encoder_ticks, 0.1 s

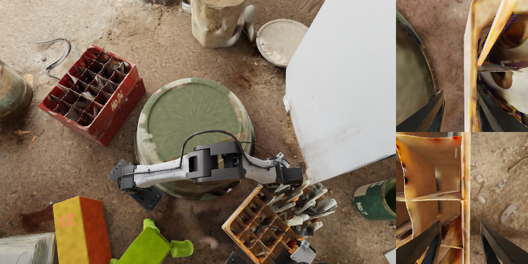R joints -40 113 5 30 -8 -32, 137 -334 111, 25 -3 -97, -12 -99 0, 53. L joints -50 148 101 -32 -10 -42, 346 -115 120, 26 -3 -96, -12 -99 0, 43. Camera 37 -4 1055, 30 23 -93, 61 -79 0
1597,3335,2109,2391,1958,1687,53,1479,3735,3199,1688,1933,1567,43

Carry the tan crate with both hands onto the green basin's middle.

1612,3372,2135,2408,1970,1707,52,1481,3768,3235,1689,1938,1575,44
